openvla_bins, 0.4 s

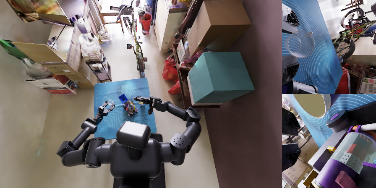R -51 41 1226, -81 -17 56, -59 15 -80, 16. L -320 96 1267, 35 -60 71, 91 41 -10, 42. Camera 1341, -1 -35 -94

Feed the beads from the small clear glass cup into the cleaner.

128 128 128 128 128 128 54 122 141 152 100 113 82 0
